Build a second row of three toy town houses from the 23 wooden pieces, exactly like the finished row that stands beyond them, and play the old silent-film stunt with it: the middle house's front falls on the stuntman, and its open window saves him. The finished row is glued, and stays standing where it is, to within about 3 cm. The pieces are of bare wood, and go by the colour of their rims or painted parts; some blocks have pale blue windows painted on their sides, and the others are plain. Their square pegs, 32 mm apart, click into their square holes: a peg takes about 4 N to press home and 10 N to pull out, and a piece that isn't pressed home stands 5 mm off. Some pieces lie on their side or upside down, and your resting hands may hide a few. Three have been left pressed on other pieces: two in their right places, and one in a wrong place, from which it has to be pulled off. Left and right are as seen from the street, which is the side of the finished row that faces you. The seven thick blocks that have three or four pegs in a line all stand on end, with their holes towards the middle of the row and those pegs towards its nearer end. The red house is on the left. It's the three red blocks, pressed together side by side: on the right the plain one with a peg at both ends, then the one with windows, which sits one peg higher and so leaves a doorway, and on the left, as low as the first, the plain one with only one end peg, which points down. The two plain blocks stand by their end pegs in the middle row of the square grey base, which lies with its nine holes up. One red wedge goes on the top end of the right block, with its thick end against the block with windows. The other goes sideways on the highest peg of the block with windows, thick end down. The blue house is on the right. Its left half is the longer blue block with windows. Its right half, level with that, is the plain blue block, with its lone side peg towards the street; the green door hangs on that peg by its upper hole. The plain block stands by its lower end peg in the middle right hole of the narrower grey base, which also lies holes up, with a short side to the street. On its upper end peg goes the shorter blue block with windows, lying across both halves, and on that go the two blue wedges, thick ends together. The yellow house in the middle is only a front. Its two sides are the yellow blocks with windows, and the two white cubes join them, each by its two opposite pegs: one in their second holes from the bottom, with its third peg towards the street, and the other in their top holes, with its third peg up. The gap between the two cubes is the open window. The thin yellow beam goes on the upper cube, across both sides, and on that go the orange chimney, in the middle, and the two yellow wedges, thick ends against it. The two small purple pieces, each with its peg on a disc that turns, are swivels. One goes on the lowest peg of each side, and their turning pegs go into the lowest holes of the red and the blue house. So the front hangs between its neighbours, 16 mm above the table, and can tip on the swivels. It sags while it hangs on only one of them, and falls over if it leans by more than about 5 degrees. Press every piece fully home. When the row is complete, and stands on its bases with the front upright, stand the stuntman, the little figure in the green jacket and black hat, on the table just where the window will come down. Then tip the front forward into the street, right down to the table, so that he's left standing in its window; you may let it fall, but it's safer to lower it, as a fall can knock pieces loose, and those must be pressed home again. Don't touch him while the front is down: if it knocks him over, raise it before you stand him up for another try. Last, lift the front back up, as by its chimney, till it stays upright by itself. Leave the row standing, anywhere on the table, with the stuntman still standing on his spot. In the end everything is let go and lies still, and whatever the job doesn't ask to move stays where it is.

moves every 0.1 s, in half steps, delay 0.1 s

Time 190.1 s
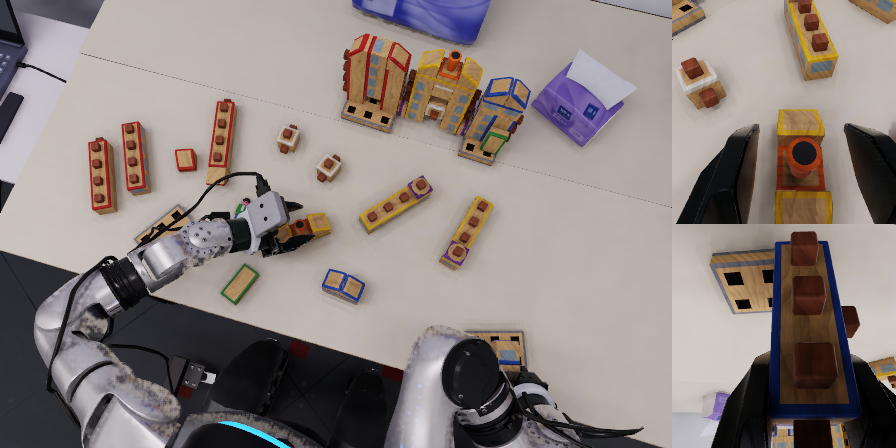C573 R555690255499587549400497505031e524628255 L486698312581550532537500407049e414661268

R515494504500494491490
R512496503499496494490
R507498501
R504498500
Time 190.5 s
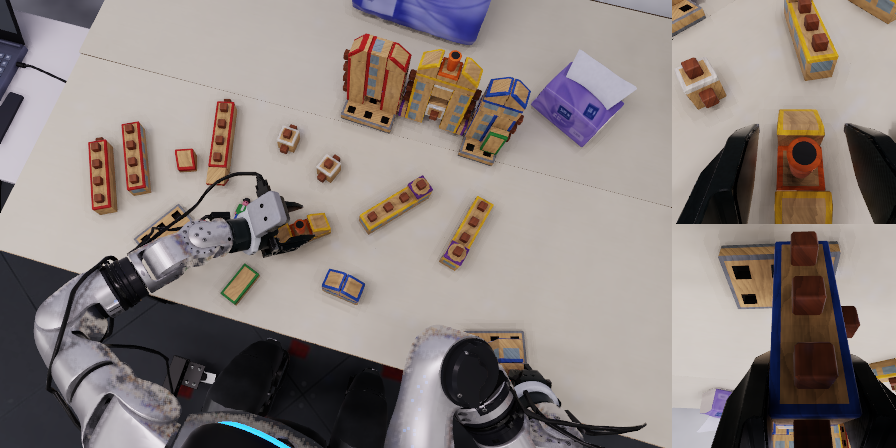C573 R557690256501587549400500502031e524628255 L486698312581550532537500407049e414661268

hold
hold
hold
hold
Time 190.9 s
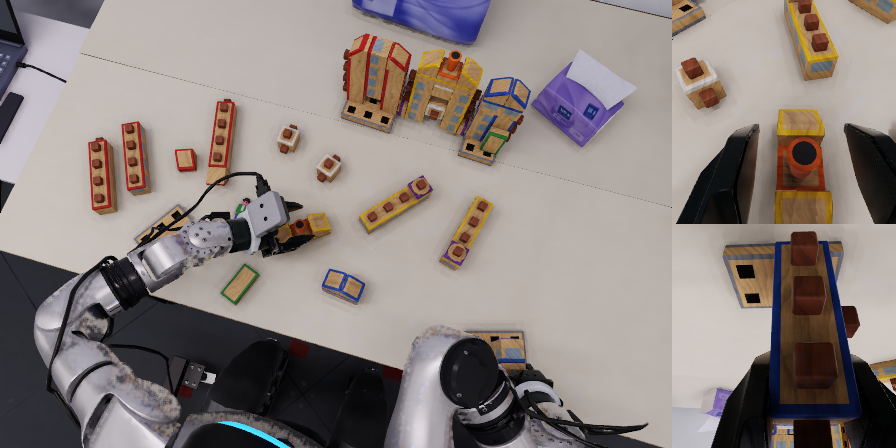C573 R557690256501587548400500502031e524628255 L486698312581550532537500407049e414661268

R504502509502498499490
R508502516
R510502520504498500490
R509502518
R505502511
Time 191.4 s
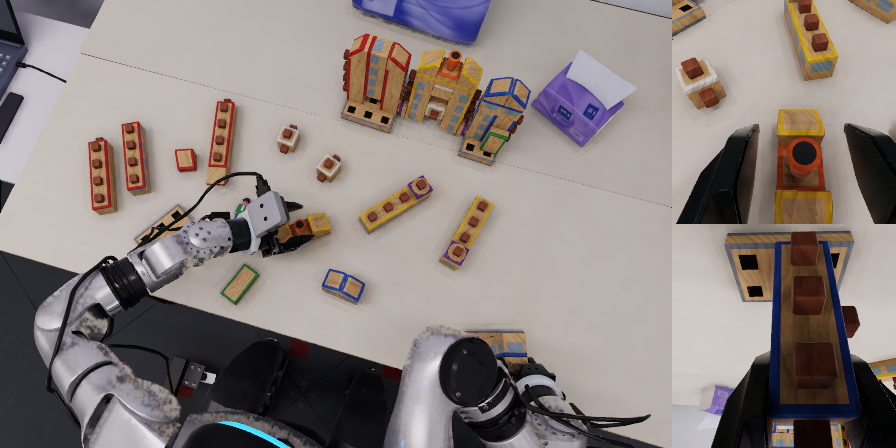C573 R558690258501587550400501501031e524629255 L486698312581550532537500407049e414661268

R504502509503498501490e509490496
R505502511e511490495
R506500517
R503500516503498501490
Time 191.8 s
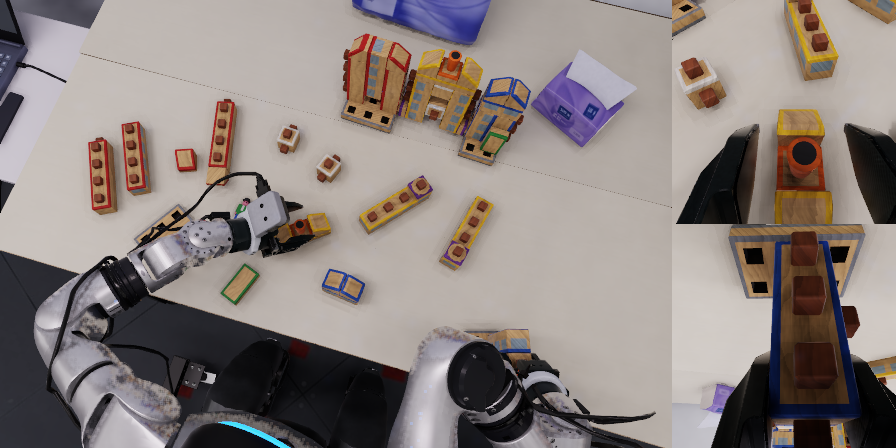C573 R560690259501586550400500501031e526628254 L486698312581550532537500407049e414661268

R503500510
R500498504
hold
hold
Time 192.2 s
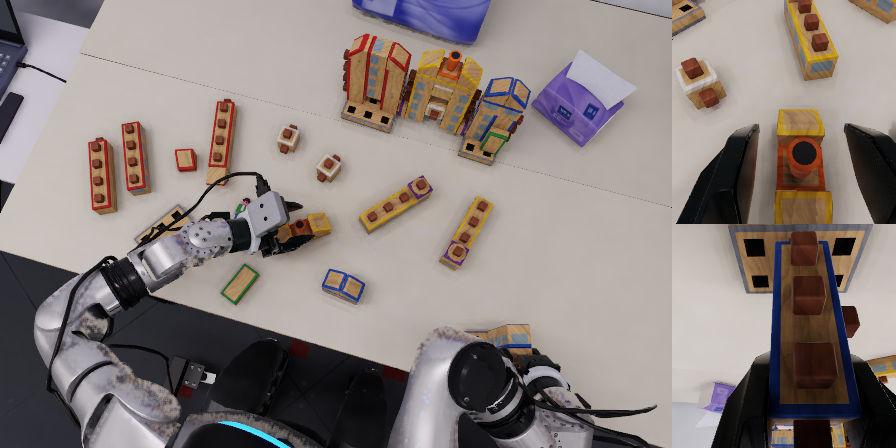C573 R560691261500586551400500500031e526628254 L486698312581550532537500407049e414661268

hold
R499500503
R499502503
R501504502
R501506502
R500508500
R502508499
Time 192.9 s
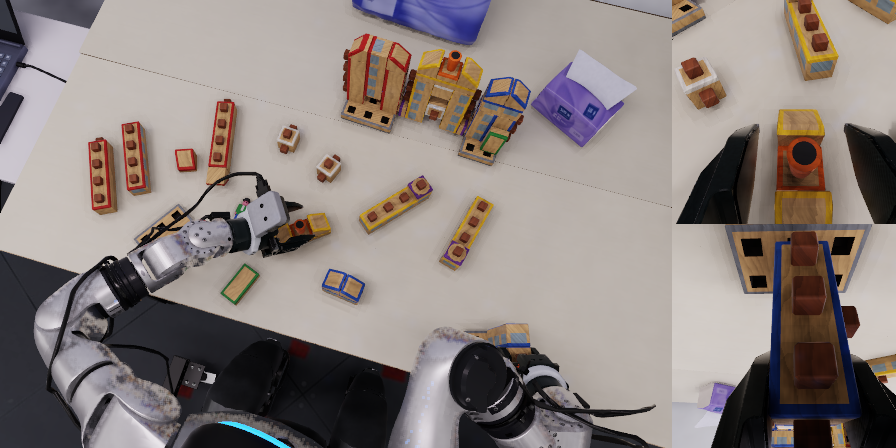C573 R560691261500586551400500500031e526628254 L486698312581550532537500407049e414661268

R502508499
R502508499
R500508500
R499508498498500501490
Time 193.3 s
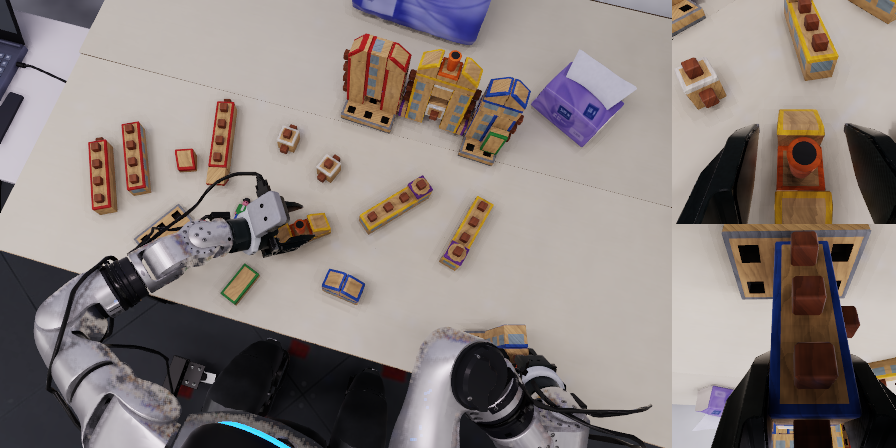C573 R560692261499586551400499499031e526629254 L486698312581550532537500407049e414661268

R501508497
R500508496
R500508496
R500508496
